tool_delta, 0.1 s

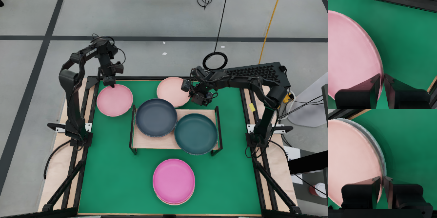R 152 965 517, -41 91 11, 87 42 -26, 5. L -289 940 567, 11 90 -42, -22 44 87, 5. Camera 1013, 0 91 41, 100 0 0

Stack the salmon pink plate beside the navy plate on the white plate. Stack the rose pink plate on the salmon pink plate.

R500500500500500500495 L500500500500500500495
